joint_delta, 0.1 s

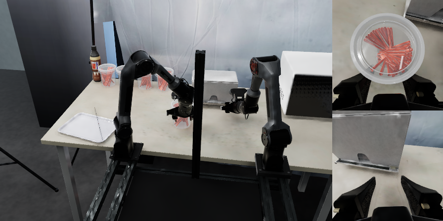R joints 19 120 -37 1 -49 2, 421 -162 46, 84 25 -48, 29 -96 0, 65. L joints -64 102 -48 44 43 -110, 238 76 64, 51 11 -86, 24 -97 2, 65. Camera -966 -34 836, 85 14 -52, 16 -99 0

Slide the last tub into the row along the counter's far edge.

R500500500500500500499 L563534461504508507499
